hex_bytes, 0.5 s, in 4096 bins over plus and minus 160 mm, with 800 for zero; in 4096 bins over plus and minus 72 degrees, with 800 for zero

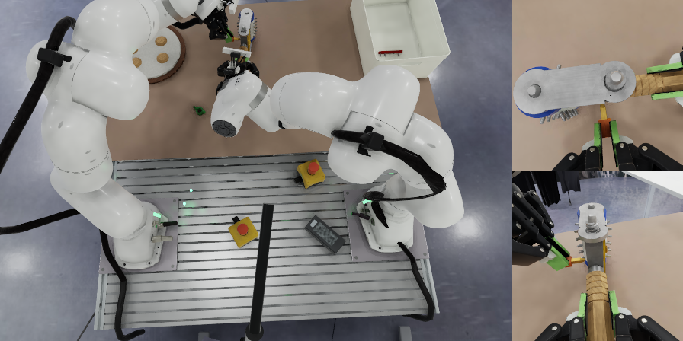R -55 1019 693, 11 41 91, 99 0 -12, 28. L -101 1007 777, 45 89 -4, -9 0 -100, 15. Camera 1083, -1 96 29, 100 1 0

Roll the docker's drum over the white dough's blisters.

800800800800800800FFF82E8048187D47E680CFF6
